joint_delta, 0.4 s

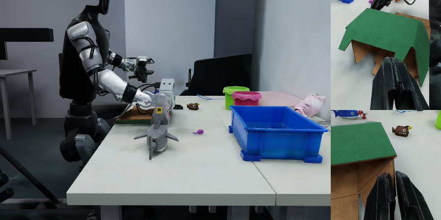R joints -38 -22 13 46 14 -19 72, 304 -37 63, 20 95 -24, 98 -20 0, 8. L joints 15 64 4 8 -48 -23 -76, 181 206 127, 31 -89 -34, -94 -33 1, 0. Camera 307 -1138 272, -2 98 -20, 100 2 0

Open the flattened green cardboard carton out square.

R515490493499517482538492
